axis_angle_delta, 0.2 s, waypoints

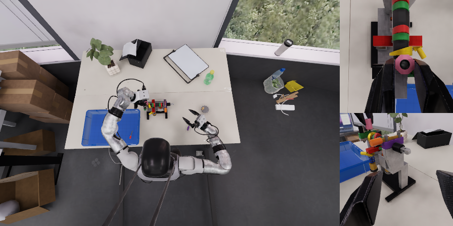R 282 -152 195, 60 79 -7, 80 -61 -2, 59. L 339 99 221, 5 -49 -87, -99 -11 1, 19. Camera 19 -43 1053, 30 0 -95, 3 -100 1

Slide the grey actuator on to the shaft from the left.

right position: 0.0 0.0 0.0; rotation: -0.79 -0.14 -0.59 0.1; gripper: 6.0
left position: 0.0 -0.2 0.0; rotation: 0.72 -0.34 0.61 0.2; gripper: 0.5
